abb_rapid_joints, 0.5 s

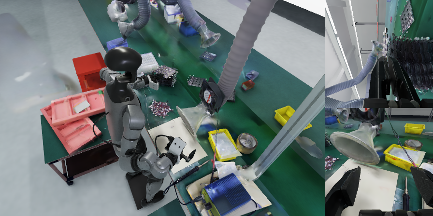R joints 15 -17 -71 -39 24 48 80, 171 -279 162, 89 39 -25, 39 -92 -3, 80. L joints 7 71 -22 -42 28 49 20, 301 238 123, 100 6 -6, -6 -1 -100, 4. Camera -109 -632 892, 28 60 -74, 90 -43 0
T_ROB_R: MoveAbsJ [15.0,-16.7,-71.3,-39.2,24.3,48.0,79.6], vmax, fine, tool0;
T_ROB_R: g_MoveTo 79.8;
T_ROB_L: MoveAbsJ [7.4,70.6,-22.1,-41.6,27.9,49.4,19.8], vmax, fine, tool0;
T_ROB_L: g_MoveTo 4.5;

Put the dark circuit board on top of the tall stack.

T_ROB_L: MoveAbsJ [3.2,66.2,-23.3,-38.4,33.0,51.6,17.2], vmax, fine, tool0;
T_ROB_L: g_MoveTo 1.1;
